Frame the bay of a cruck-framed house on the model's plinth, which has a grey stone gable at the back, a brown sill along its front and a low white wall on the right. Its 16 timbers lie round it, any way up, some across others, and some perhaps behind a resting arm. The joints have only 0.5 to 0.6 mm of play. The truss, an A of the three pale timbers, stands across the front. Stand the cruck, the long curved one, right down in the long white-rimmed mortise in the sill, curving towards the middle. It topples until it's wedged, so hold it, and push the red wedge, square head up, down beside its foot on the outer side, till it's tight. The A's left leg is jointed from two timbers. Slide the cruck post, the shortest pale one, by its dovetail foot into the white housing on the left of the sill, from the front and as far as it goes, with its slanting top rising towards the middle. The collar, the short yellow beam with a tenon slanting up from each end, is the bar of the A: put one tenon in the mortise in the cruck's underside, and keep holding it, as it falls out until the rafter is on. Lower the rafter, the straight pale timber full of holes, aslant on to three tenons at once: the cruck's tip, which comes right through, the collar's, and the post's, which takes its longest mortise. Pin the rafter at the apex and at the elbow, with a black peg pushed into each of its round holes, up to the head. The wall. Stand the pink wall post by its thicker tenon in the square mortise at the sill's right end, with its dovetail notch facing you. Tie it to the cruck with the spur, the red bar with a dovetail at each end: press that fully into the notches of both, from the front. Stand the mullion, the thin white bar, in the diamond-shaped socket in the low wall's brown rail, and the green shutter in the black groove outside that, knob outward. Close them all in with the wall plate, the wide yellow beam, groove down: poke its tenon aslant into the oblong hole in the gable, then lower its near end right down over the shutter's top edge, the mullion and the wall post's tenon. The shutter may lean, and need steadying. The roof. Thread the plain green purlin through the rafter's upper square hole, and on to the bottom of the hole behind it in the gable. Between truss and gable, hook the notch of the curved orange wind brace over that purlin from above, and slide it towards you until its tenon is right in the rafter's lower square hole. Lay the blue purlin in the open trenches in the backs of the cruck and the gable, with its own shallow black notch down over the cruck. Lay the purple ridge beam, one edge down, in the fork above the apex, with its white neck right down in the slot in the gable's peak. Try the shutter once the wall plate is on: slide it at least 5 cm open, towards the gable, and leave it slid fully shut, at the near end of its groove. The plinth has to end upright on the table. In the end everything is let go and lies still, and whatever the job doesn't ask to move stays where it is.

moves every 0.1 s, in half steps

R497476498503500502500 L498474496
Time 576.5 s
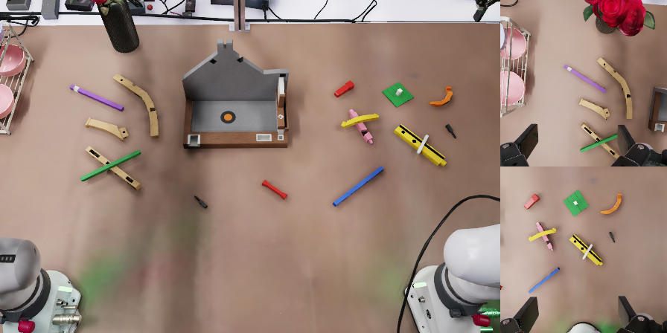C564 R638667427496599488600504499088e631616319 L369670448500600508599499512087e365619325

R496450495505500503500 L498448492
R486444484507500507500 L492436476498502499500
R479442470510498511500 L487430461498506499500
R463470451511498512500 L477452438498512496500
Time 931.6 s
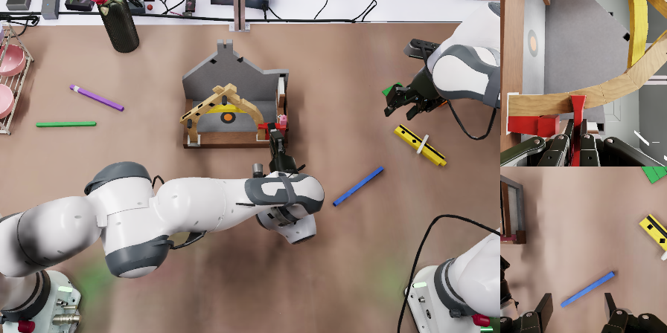C564 R596720401475597499597525504061e647616293 L516755416478501598500400501009e443680315

L499504513
L499504513
L499504513
L499504513
L500504512
L498504511
L499504509
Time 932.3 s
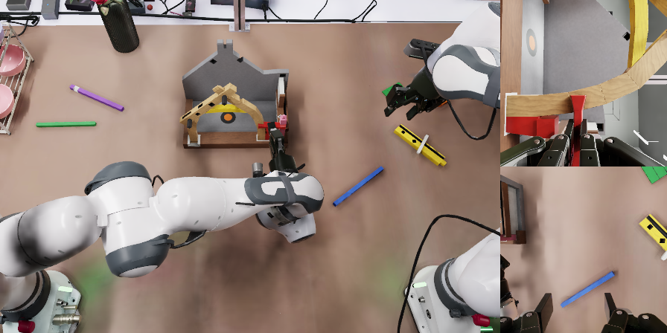C564 R596720401475597499597525504061e647616293 L516755416478501598500400501009e443680315

L500504507
L500504507
L500504507
L499504506
L499504506
L499504506
L499504506
L499504506
L499504506
L500504504
L499504502
L499504502498502499514
L499504502498502499512
L499504502498502499512
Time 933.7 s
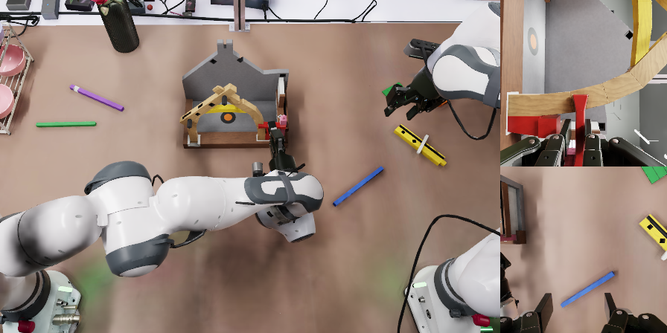C564 R596720401475597499597525504061e647616293 L516755417479501598500400501020e443680315

hold
L497502493
L499500490
L499500490
L499500490
L499500490
L499500490
L499500490
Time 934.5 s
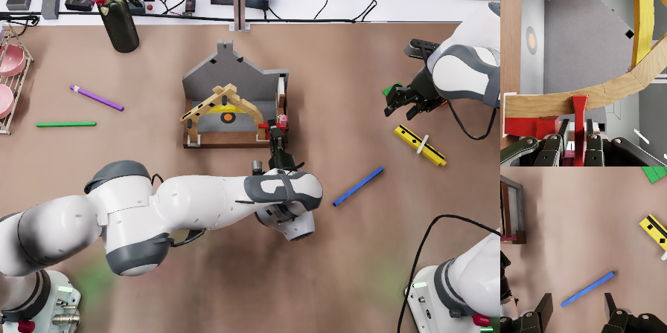C564 R596720401475597499597525504061e647616293 L516755418479501598500400501021e443680315

L500500481
L503500473
L505500463
L504500455
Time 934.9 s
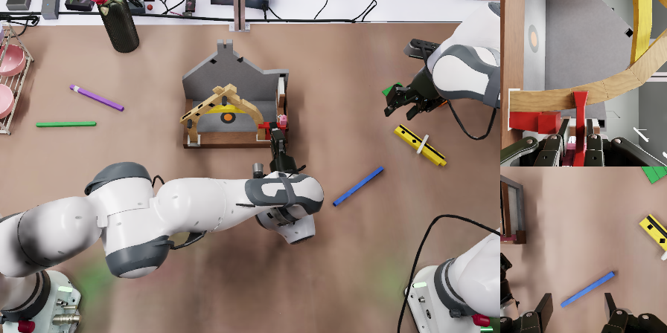C564 R596720401475597499597525504061e647616293 L517756415480501598499400501021e443680314

L499500460
L494494465
L494492472
L492490476
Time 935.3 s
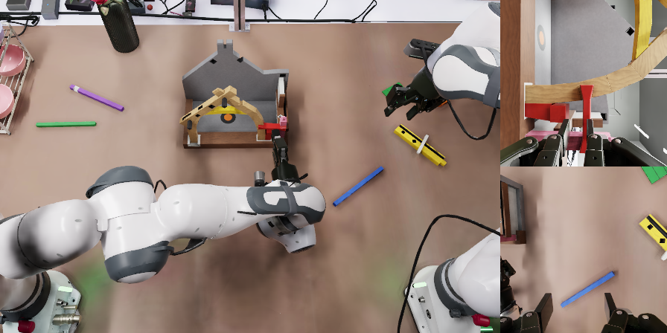C564 R596720401475597499597525504061e647616293 L519758410482502598500400502022e443680312

L491484478501494498500
L488478481503492499500
L487476483503492499500
L485474486503490499500
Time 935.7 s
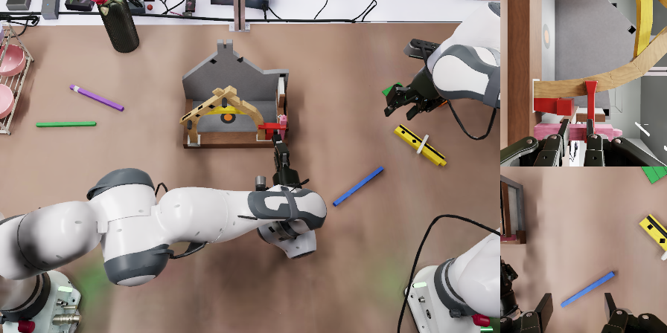C564 R596720401475597499597525504061e647616293 L520759407483502599499400502022e444680311

L482474491503490499500
L482474496503490499500
L479474499503490499500
L479474499503490499500
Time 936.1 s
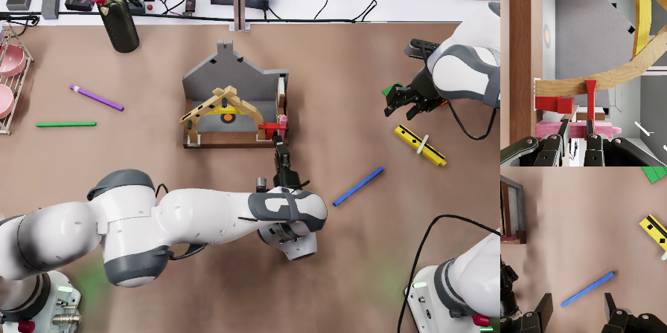C564 R596720401475597499597525504061e647616293 L520758406483502599499400502022e444680311

L479474499503490499500
L484478499503492499500
L491484499
L496490500
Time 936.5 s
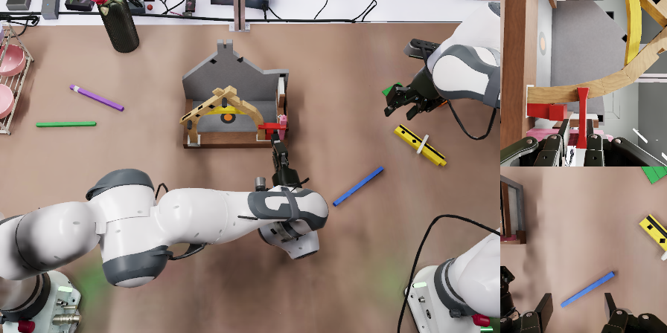C564 R596720401475597500597525504061e647616293 L518756406479501598498400501022e443679310

hold
hold
hold
hold
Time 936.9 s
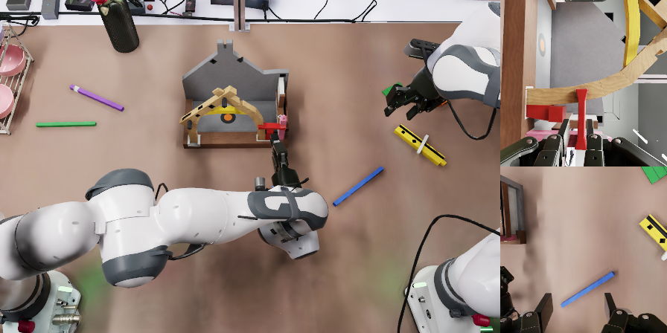C564 R596720401475597500597525504061e647616293 L518755406479501598498400501022e443679310

hold
hold
hold
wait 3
L508502495498508503478
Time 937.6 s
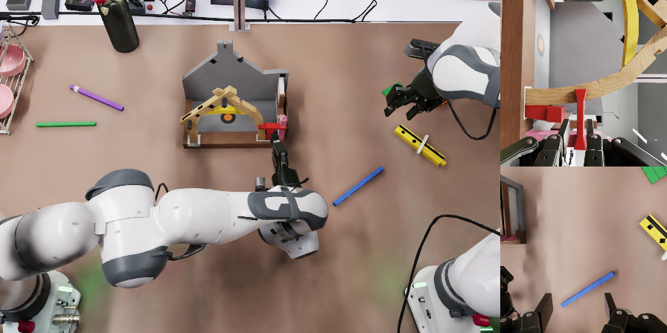C564 R596720401475597500597525504061e647616293 L518755406479501598499400501021e443678310

L514500492498516503478
L523500500499526506479
L533494511499534509495
L530492524500534507500
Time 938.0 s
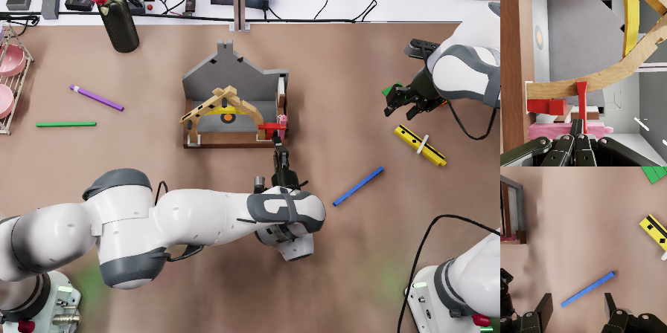C564 R596720401475597500597525504061e647616293 L520756406487501599503400502000e443676309

L521494530500530504500
L514496523499522502500
L512498519499516497500
L513500517499512497500
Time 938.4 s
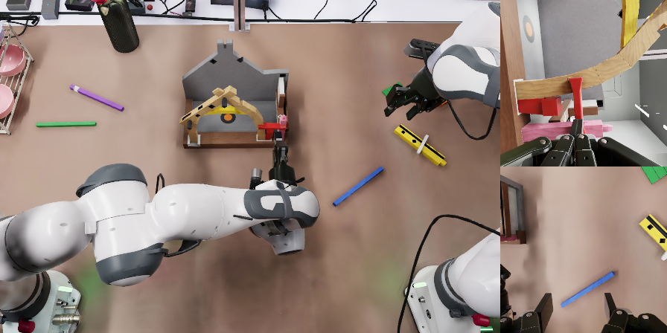C564 R596720401475597500597525504061e647616293 L521755409493501600507400501000e442673310

L515502514500510496500
L514502516500510496500
L515502517500510496500
L516504520499510494500
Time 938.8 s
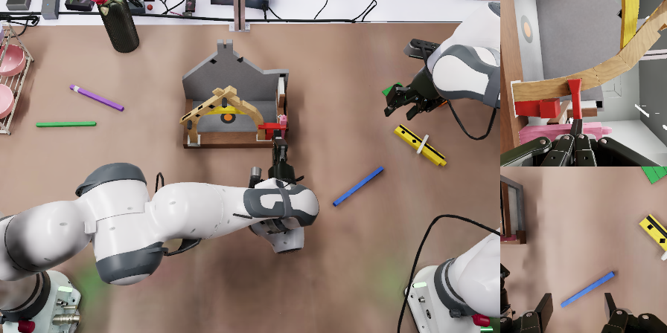C564 R596720401475597500597525504061e647616293 L520754410493501600507400501000e442673310

L516504520499510494500
L518504521499510494500
L518502521500510496500
L520502517500512496500
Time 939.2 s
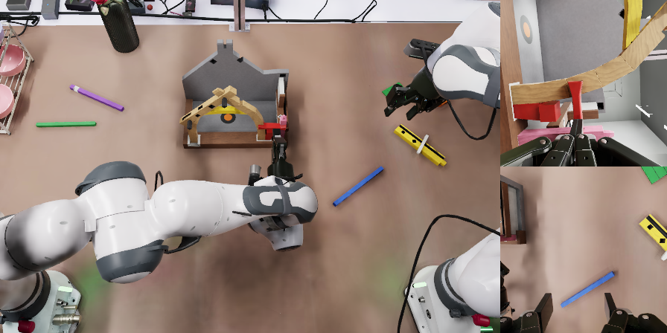C564 R596720401475597500597525504061e647616293 L520755412493501600507400502000e442672311

L522502514500512496500
L521502511500510496500
L521502508499510494500
L521502508499510494500
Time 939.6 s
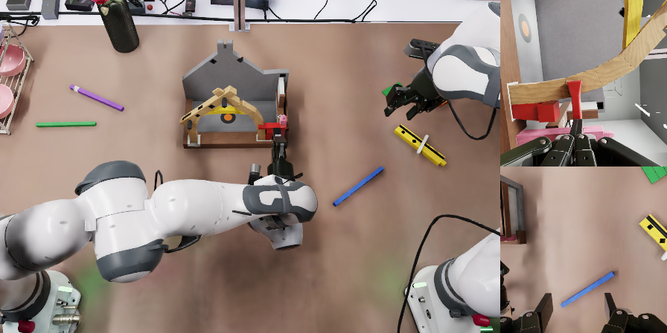C564 R596720401475597500597525504061e647616293 L520755412494501600507400502000e442672311

L521502508500510496500
L515502507500508496500
L508502505500504496500
L504504500
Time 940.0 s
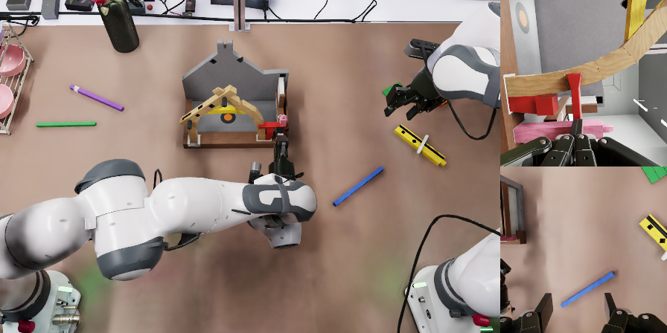C564 R596720401475597500597525504061e647616293 L522755413498501600505400501000e441672312

hold
hold
hold
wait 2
R502484497502486504500 L501500491
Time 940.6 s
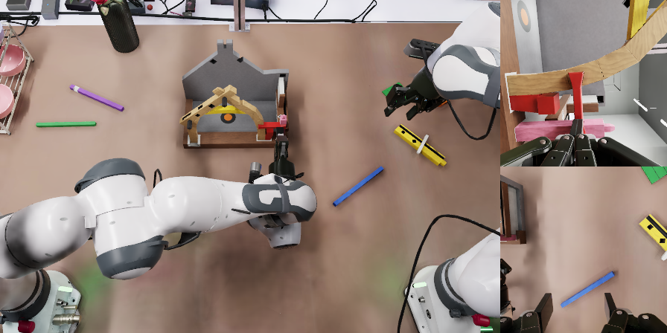C564 R596720401475597500597525504061e647616293 L522755413498501600505400501000e441673312

R501468494506474509500 L500500481
R504452482509460515500 L500500462
R507440469510452518500 L500498448
R513436456509448520500 L494494437499494494500
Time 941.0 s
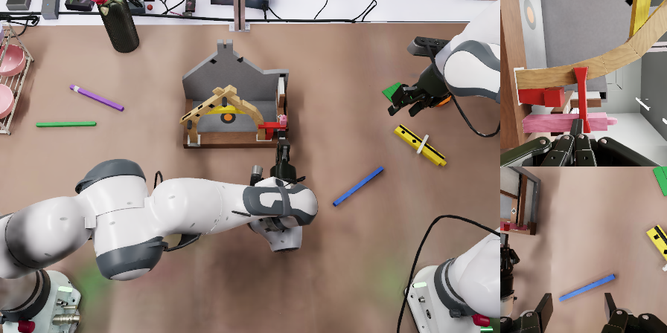C564 R597715400470595500593529522061e652617289 L524756410499503600504400503000e442672312

R516436449509446522500 L490490430498486492500
R522444446509444522500 L480488433493474481500
R526452443511444524500 L473488438488464474500
R532464445512444522469 L470486446488458466500
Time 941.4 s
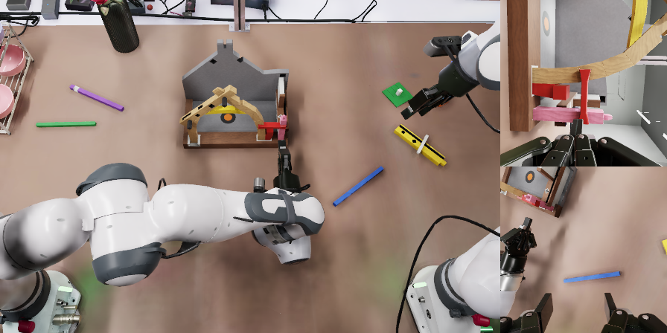C564 R601708393460591495580537547060e661622283 L523755401491507599494400506000e442672309

R537470448513444520469 L471486451487454464500
R546478453513444520470 L468488454487452464500
R552484459514444518486 L465492454487452464500
R559494471514444518500e541524495 L459496456488452462500
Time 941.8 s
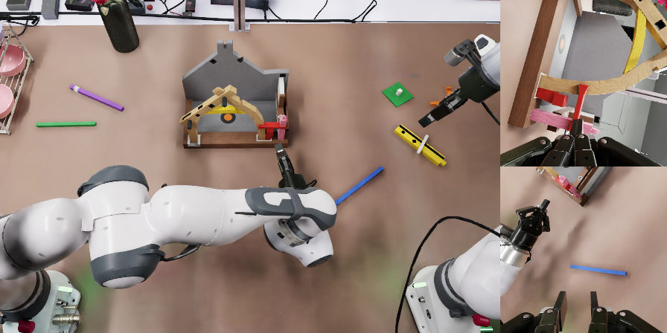C564 R607705386451587489560542568029e668627279 L520751396474515595473404508000e442671309

R562498480515444517500e535518508 L454498457488452462500
R569506496514444516500 L447498460488450462500
R573510508515444514500 L441494458490450463500
R575516524515444514500 L436490460490450463500
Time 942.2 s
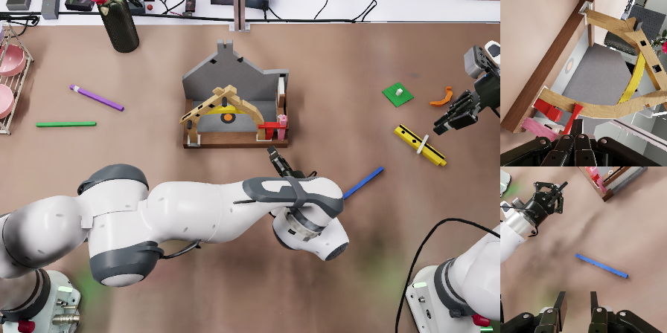C564 R615708384445582482534542584029e674630280 L514748392459525587453412503000e441671309

R578522535513444513500 L432486457490450463500
R579532547511444512500 L427482459491450466500
R583540557512446510500 L422480458491450466500
R569530553509460501500 L438488463492462476500
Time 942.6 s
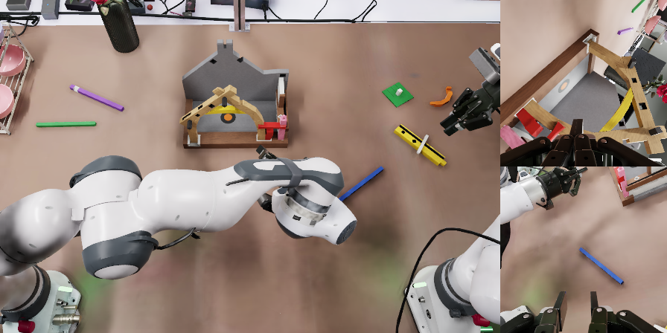C564 R623714388440575473506538592029e680632291 L506744390447536577437423492000e439666312

R568532557508462498500 L435490464492464479540
R570534561511460497500 L427492461494464480540
R568530557510462495500 L428494460495466482540
R571536564511462497500 L423490461496466481540
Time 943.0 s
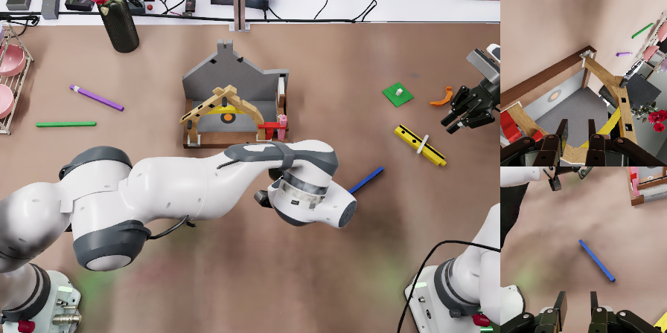C564 R628722394441573466488533593029e683634304 L499742389441542569430431482032e437661314

R571536568511460497500 L417486462494464480534
R569532567513464499500 L420486462494466480522
R566532572513462501500 L416484464494464480509
R564532575513462506500 L414484465494464480500
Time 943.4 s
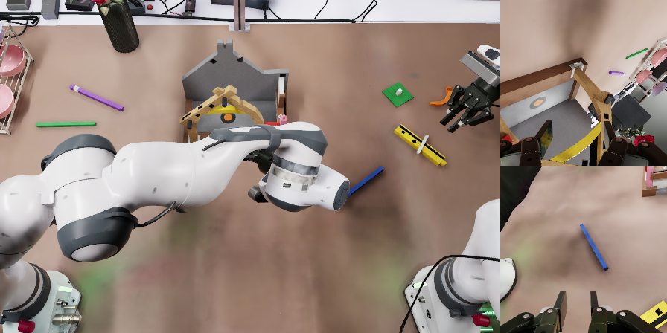C564 R634732400446574459470529591029e684638317 L490738389436549560426440470059e432653316

R557528574512464507500 L418488465494466480500
R552532580513464513500 L415490466495466478500
R548538585514464516500 L414490467496464476500
R548534582514468516500 L419492468495466478500
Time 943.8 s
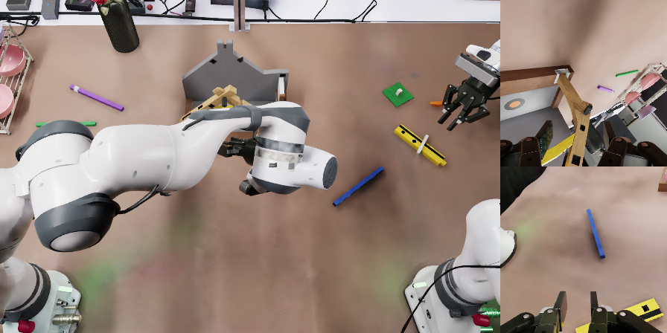C564 R637741407451573452452524584029e687647330 L479734389433555550426448457059e425645317

R547538584513466517500 L414490472496464476500
R547540584513464517500 L410488474497462475500
R545528578512468515500 L420490473497466479500
R542530576515466514500 L414488475498466477500
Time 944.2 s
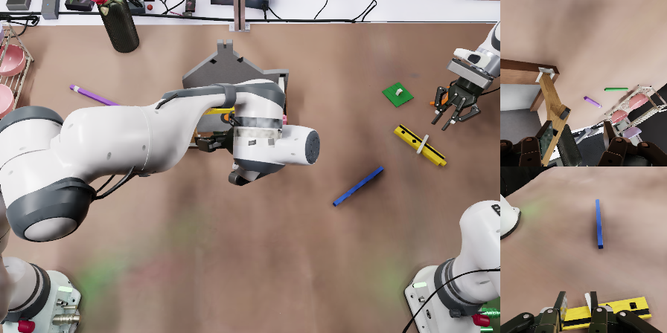C564 R639752414454570445436517575029e688660342 L468730390432561540429458444059e418638319

R541530573516464515500 L411486477499462476500
R542518564516470512500 L422492474497468479500
R540514556516470512500 L417490478498466477500
R540512549516470512500 L414488479499462476500
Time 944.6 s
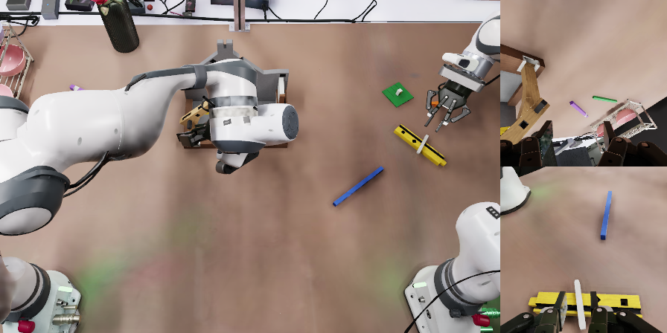C564 R638762417459569440422508563029e687669350 L457727391432566532435466432059e409631318

R543502544515474510500 L424492478498466477500
R539502536513480506500 L420490481498464477500
R537504531511486505500 L417488481499462476500
R539498529511490502500 L428492479499466478500
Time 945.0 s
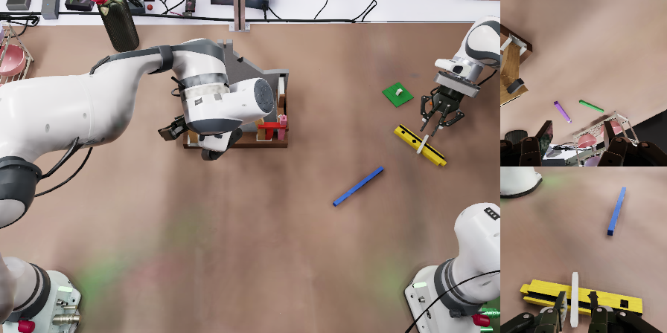C564 R637768417462568437416503554029e686674353 L445724394434572523445475420059e400625318

R542486531512496500500 L425490481499464478500
R543474537510500499500 L421488483500462477500
R544466539511500497500 L433492482499464478500
R545462540511502497500 L429492486499462476500
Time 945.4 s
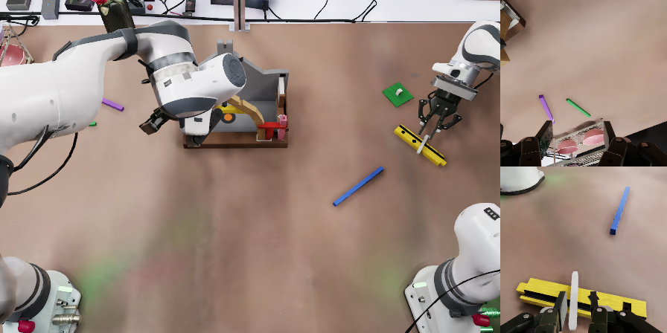C564 R637771416463568436415502552029e686676354 L433721396437576515457482411059e392621316

R545462540511502497500 L428490488500460474500
R545462540511502497500 L439494485500464477500
R540464534509502496500 L435492487500462477500
R529470521507500497500 L434490489502460475500
